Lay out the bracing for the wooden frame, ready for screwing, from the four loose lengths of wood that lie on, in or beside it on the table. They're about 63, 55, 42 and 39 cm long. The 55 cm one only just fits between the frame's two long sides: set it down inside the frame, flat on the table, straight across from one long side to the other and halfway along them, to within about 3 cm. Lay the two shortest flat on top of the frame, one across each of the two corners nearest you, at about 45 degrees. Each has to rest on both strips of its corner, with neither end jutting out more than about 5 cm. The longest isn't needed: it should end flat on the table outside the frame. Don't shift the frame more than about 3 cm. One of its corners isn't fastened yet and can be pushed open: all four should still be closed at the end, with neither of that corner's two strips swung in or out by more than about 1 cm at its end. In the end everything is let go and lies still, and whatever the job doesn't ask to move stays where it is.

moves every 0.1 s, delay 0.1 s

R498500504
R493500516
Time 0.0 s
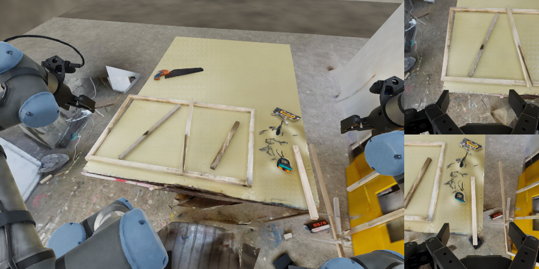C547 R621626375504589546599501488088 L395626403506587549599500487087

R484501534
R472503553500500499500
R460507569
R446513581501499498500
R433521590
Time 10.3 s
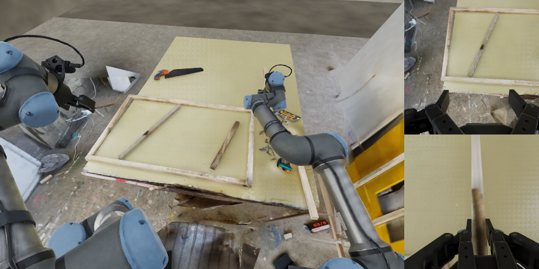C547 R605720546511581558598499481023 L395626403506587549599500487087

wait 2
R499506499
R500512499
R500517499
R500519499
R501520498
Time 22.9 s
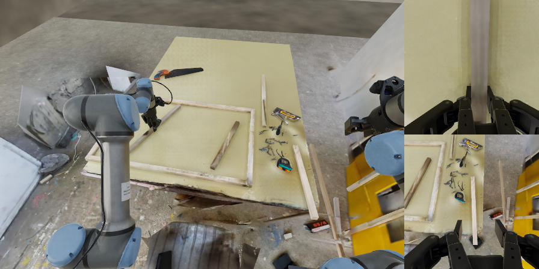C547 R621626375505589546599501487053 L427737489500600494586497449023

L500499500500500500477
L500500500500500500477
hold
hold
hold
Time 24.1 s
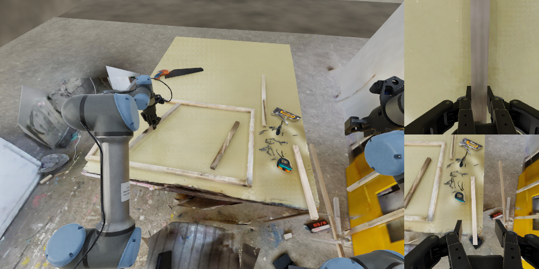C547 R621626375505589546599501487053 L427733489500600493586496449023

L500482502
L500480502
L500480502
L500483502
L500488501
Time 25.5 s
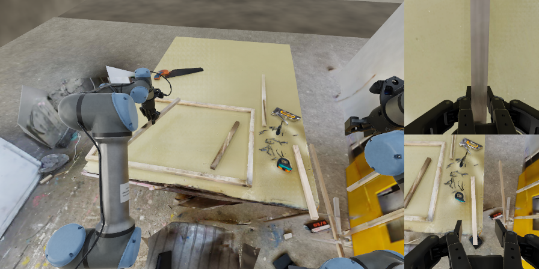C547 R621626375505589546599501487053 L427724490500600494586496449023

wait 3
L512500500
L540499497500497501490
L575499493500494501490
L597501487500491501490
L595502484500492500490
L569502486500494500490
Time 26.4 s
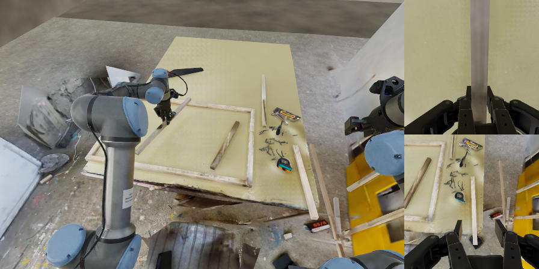C547 R621626375505589546599501487053 L452722487500600494589498455023

L534503492
L509503498
L500503500
L500503500
L500502500
L500502500
L500502500
L500502500
L500502500
L500502500
hold
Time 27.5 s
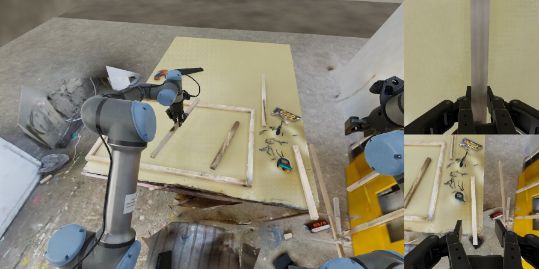C547 R621626375505589546599501487053 L465723484500600494591498459023

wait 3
L500506500
L500512500
L500517499
L500518498
L500518498
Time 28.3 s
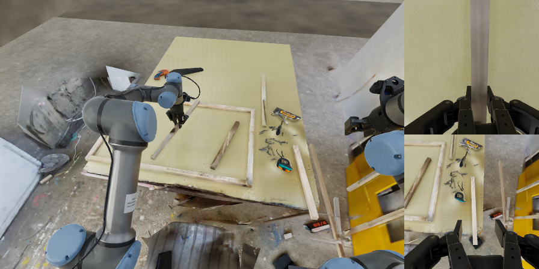C547 R621626375505589546599501487053 L465727484500600494591498459023

L500518498
L500517498
L500513498499493500490
L500509499499487501490
L500507499500482501490
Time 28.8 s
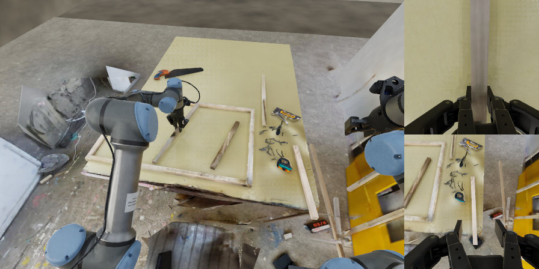C547 R621626375505589546599501487053 L465734484500600494593498463023

L499506500500482501490
L500505499500488500490
L500503499500495500490
L499502500500500500529
L499501499500500500529
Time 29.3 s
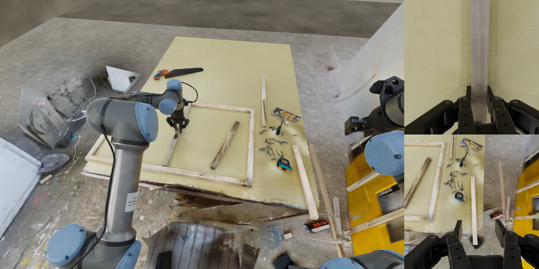C547 R621626375505589546599501487053 L465736484501600494598498481023

L500500500500500500529
L500500500500500500522
L500499500500500500510
hold
hold
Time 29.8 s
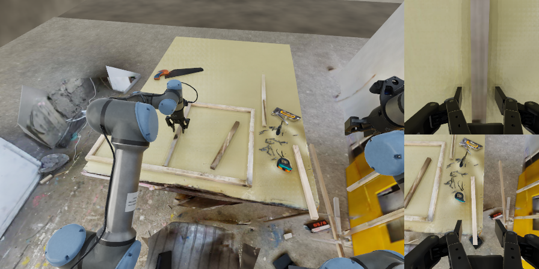C547 R621626375505589546599501487053 L465736483501600494598498480052

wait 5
L499494500
L499488501
L500483502
L500481503
L500481502
L500481502
L500481503
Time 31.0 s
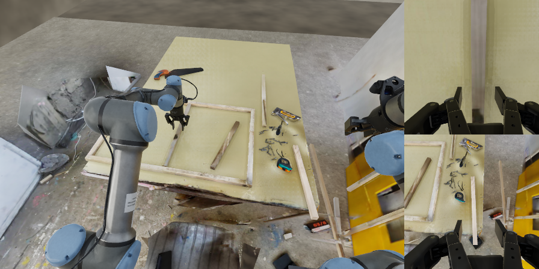C547 R621626375505589546599501487053 L465730483501600494598498480052

L500484503
L500490502
L500496501
L500498501
L500498501
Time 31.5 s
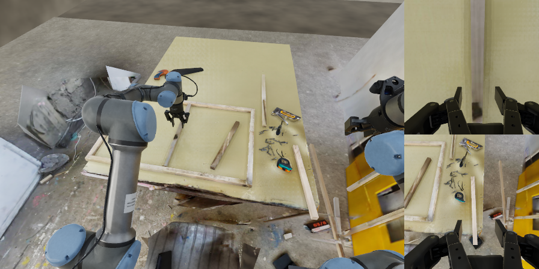C547 R621626375505589546599501487053 L465725484501600494598498480052

hold
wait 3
L520499498500502500500
L572498487500507500500
L636497466500514500500
L609501469499511500500
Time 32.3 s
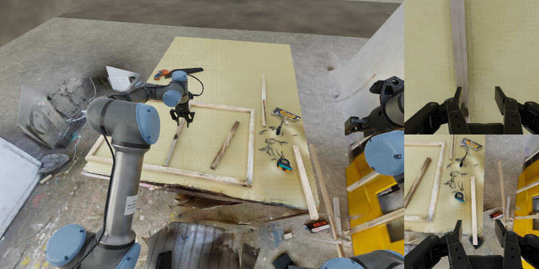C547 R621626375505589546599501487053 L480723482500600495597498475052

L618501454499512500500
L613501445499512500500
L602501450499511500500
L557503467499506500500
L518504488
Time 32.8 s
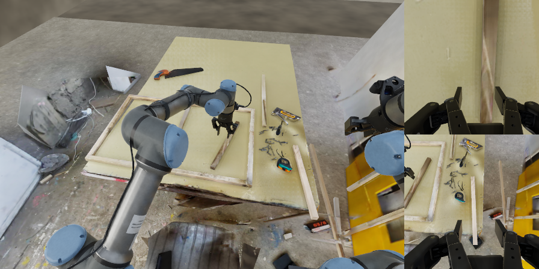C547 R621626375505589546599501487053 L529722462500600494591498458052

L515504490
L500504498
L499504499
L499504499
L499504499
L499504499
L500503499
L500502499
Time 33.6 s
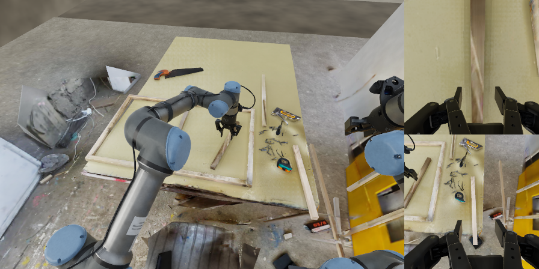C547 R621626375505589546599501487053 L533722459500600494590498457052

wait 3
L501507499
L501513499
L501518499
L500517499
L500517499
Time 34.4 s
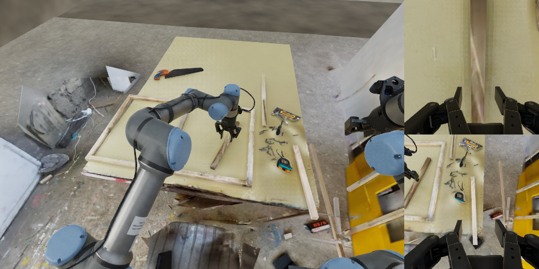C547 R621626375505589546599501487053 L533727459500600494590498457052

L501517499
L501518499
L501515499
L500511499
L500508499
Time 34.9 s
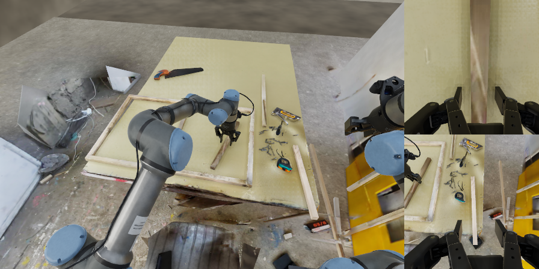C547 R621626375505589546599501487053 L533734459500600494590498457052

L500505499500500500460
L501503499500500500460
L501501500500500500460
L501501500500500500463
L500500500500500500475
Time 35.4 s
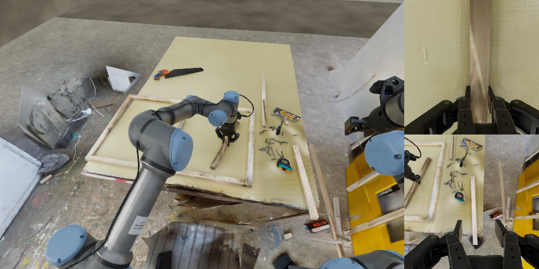C547 R621626375505589546599501487053 L534735459500600494590498457025

L500500500500500500475
L500500500500500500475
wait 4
L500494500
L500488500
L500482501
L501479503
L501479503
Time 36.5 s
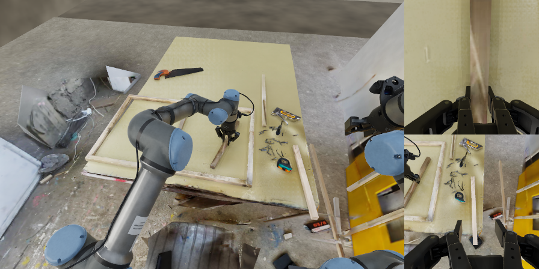C547 R621626375505589546599501487053 L533733458499600493590498457025

L500479502
L500479502
L500482502
L501488502
L501493502
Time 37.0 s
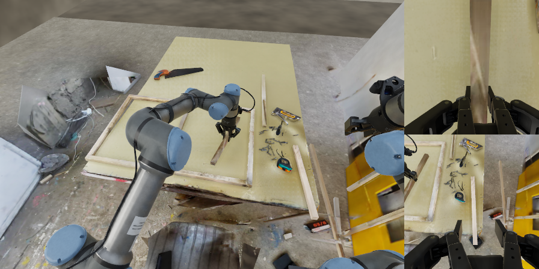C547 R621626375505589546599501487053 L533726459499600493590498457025

L500496502
L500497501
L500497501
L500497501
L500497501
L500497501
L500497501
L500497501
L500497501
L500497501
L500498501
hold
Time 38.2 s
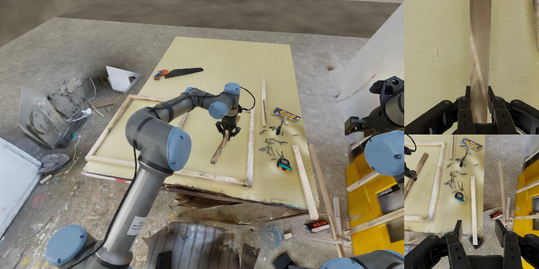C547 R621626375505589546599501487053 L533724459500600493590498457025

hold
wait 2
L490499505500498500490
L460497519500493500490
L415496537500484501490
L370494548500476501490
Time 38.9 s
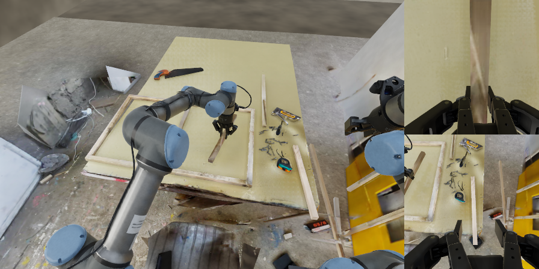C547 R621626375505589546599501487053 L525723464500600494592498462025

L404496532500482501490
L385495526500479501490
L360496517500474502490
L372497515500476502490
L371497499500475502490
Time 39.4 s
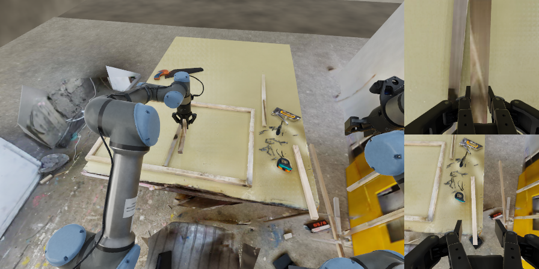C547 R621626375505589546599501487053 L468721478500600494600500498025

L361499484500472502490
L373499483499475502490
L389499472500477501490
L395501461500477501490
L405502463500479501490
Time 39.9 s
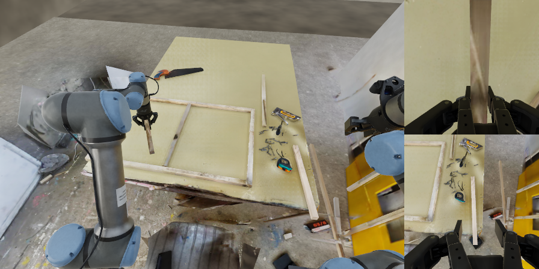C547 R621626375505589546599501487053 L424720474500600494596502528025

L429501464499483501490
L444503466499486501490
L443503464499485501490
L476502484500493501490
L495501496
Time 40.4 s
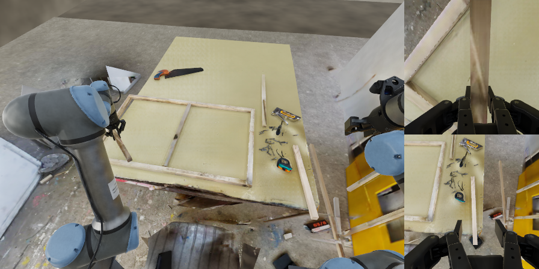C547 R621626375505589546599501487053 L385721457500600493583504556025

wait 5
L500507499
L500513498
L500518498
L500518498
L499516499
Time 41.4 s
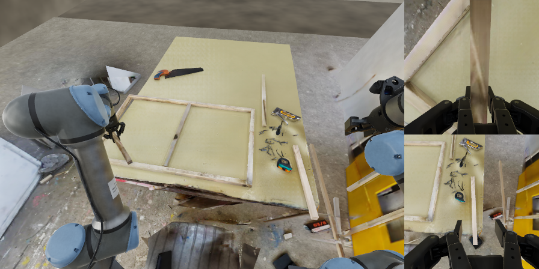C547 R621626375505589546599501487053 L384725455500600493582504557025

L499512499
L499510499
L500506499499500500527
L500504499499500500527
L499501500500500500527
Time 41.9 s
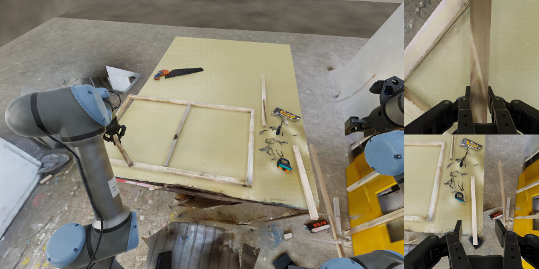C547 R621626375505589546599501487053 L384729455500600493582504558028

L500501501500500500520
L500501500500500499508
hold
hold
hold
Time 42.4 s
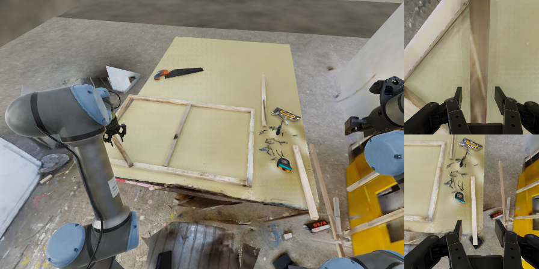C547 R621626375505589546599501487053 L384729455500600493582504558052

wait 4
L500494501
L500488501
L499482502
L499481502
L499486502
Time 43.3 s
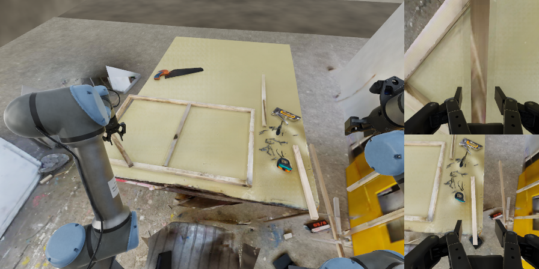C547 R621626375505589546599501487053 L384726455501600492582504558052

L500486502501500501536
L500484503501500501536
L500480503501500501535
L500480503500500500523
L500486502500500500511
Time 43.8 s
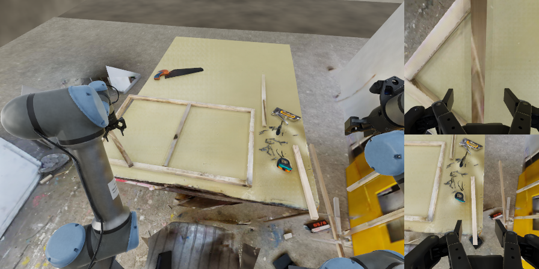C547 R621626375505589546599501487053 L384720455500600492582504557082

L500491502
L500497501
L500497501
L500497501
L500497501
L500498501
hold
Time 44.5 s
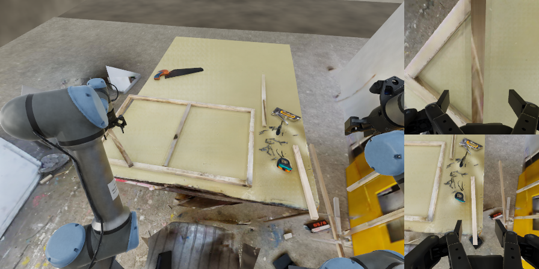C547 R621626375505589546599501487053 L384717455500600492582504557087

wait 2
L499493500501501500500
L496477497503502499500
L493454491506505497500
L490432483509506496500
L490414475512509496500
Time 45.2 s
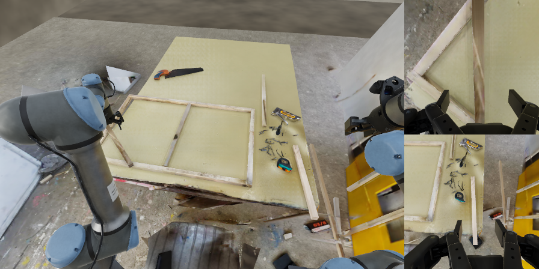C547 R621626375505589546599501487053 L382710455501600495583501556087

L492402466514510497500
L497396456516512498500
L503397447517513499500
L509402441518514501500
L515411438518514502500
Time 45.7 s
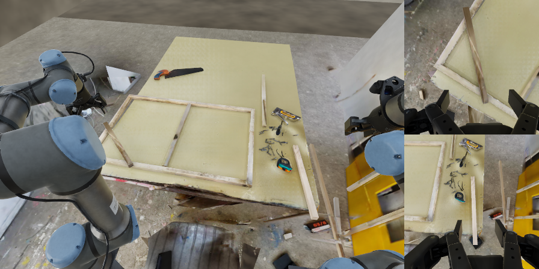C547 R621626375505589546599501487053 L380663436507598519592486537087

L522422438518513504500
L526435441517513505500
L528449447515511506500
L525462456512510506500
L521475467509507505500
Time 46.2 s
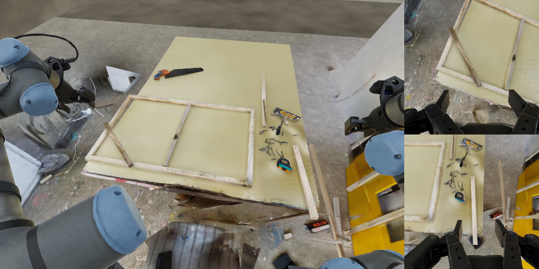C547 R621626375505589546599501487053 L390631410507590543598485514087

L513486480506505504500
L506495491503502501500
L501499498
hold
hold
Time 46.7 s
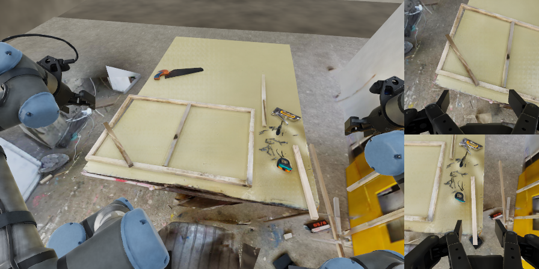C547 R621626375505589546599501487053 L395626403507587549599488508087

hold
R499504504
R498517515496499500500
R496537530492499499500
R495560542487499499500
R496579548485499499500
R498596548482499500500
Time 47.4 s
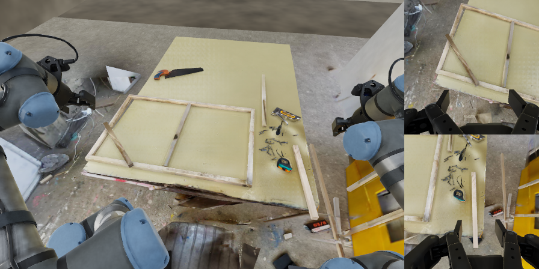C547 R620641386505593537599499488053 L395626403507587549599488508087

R501608543481499501500
R503614533480500502500
R505615521481500502500
R506608510482500502500
R506594502485500502500
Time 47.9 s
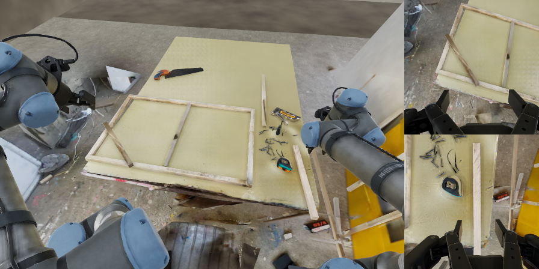C547 R621689401503600508599498490053 L395626403507587549599488508087

R505573497488500502500
R503547496493500501500
R502521497497500500500
R501506499
hold
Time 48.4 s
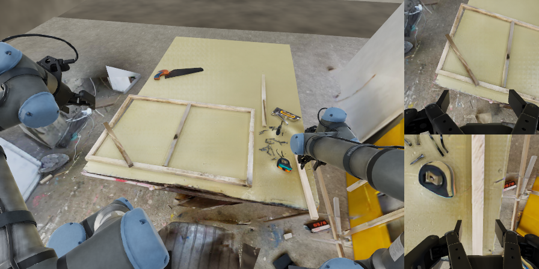C547 R622714401501600495599499490053 L395626403507587549599488508087

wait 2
R500506499
R500512499
R500517498
R500517499
R500517499
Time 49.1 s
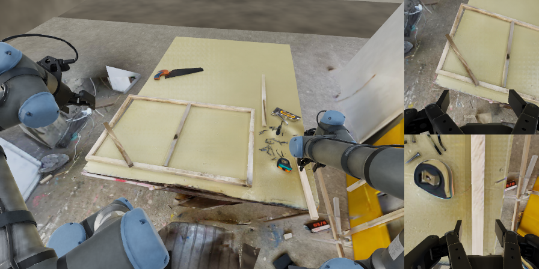C547 R622718401501600495599499490053 L395626403507587549599488508087

R500515499
R500515499
R500515499
R500517499
R500517498
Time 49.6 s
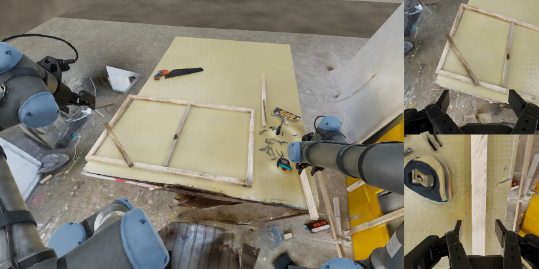C547 R622724400501600495599499490053 L395626403507587549599488508087

R500517499
R500515499
R500511499
R500507499
R500504500500500500460
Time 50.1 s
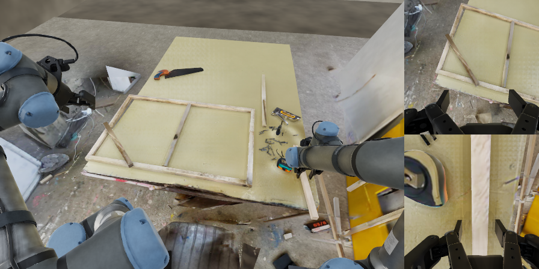C547 R622730400501600495599499490053 L395626403507587549599488508087

R500502500500500500460
R500501500500500500460
R500500499500500500464
R500500500500500500476
R500500500500500500476
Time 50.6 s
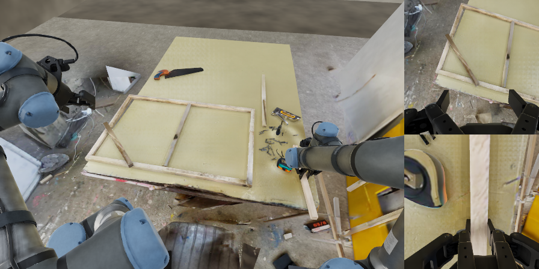C547 R622731400501600495599499490025 L395626403507587549599488508087

R500500500499500500476
hold
hold
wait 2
R500494500
R500488501
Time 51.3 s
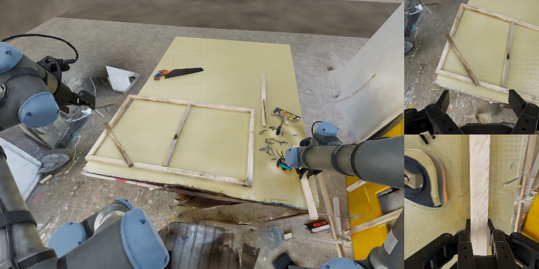C547 R622731400501600494599498490025 L395626403507587549599488508087

R500483501
R500482502
R500482501
R500482502
R500487502
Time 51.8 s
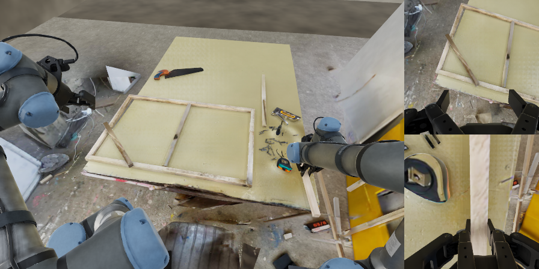C547 R622725400501600494599498490025 L395626403507587549599488508087

R500487502
R500485501
R500481501
R500482502
R500482502
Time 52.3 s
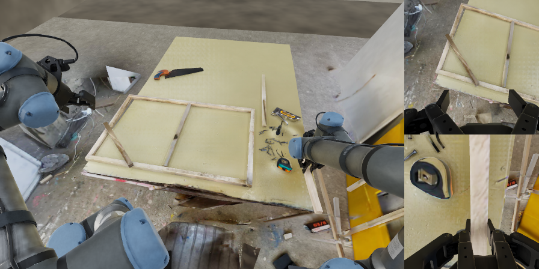C547 R622718400501600494599498490025 L395626403507587549599488508087

R500482502
R500486501
R500493501
R500498501
R500498501
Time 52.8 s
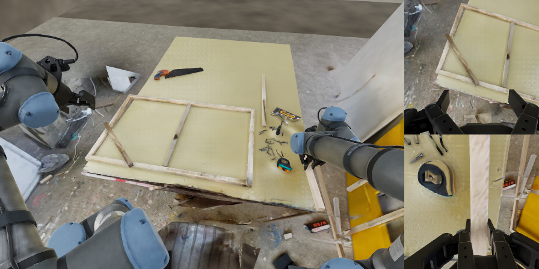C547 R622713401501600494599498490025 L395626403507587549599488508087

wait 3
R498499502501501501490
R493499505501503500490
R485499511501505500490
R477499517500508499490
R469499522499510500490
R461499525499512500490
R454500528500514500490
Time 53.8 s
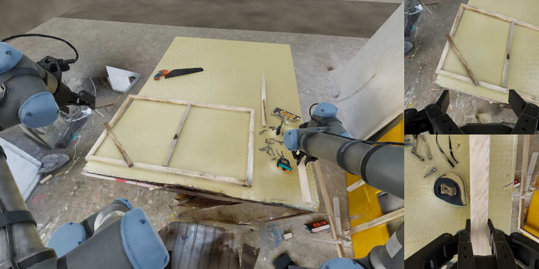C547 R613712407500600494598498479025 L395626403507587549599488508087

R447500529500516499490
R442500529500517499490
R436500527499518499490
R433502525499518499490
R429502523499519499490
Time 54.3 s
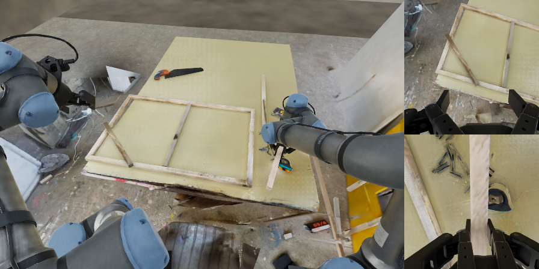C547 R589711420500600494589497455025 L395626403507587549599488508087

R428503519500518499490
R428503516500519499490
R429503512500518499490
R432503509499517499490
R436504505499515499490
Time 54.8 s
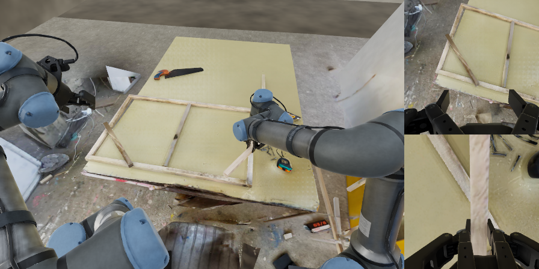C547 R557712429500600494573496431025 L395626403507587549599488508087

R442504502499514499490
R450504500500512499490
R459503499500510499490
R470503498500507499490
R481502499499504500490
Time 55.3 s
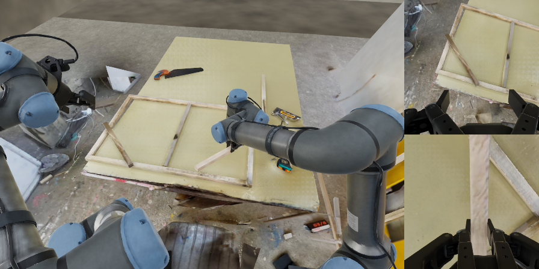C547 R534713430500600494558495419025 L395626403507587549599488508087

R492502499
R497502500
hold
hold
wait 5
R500506500
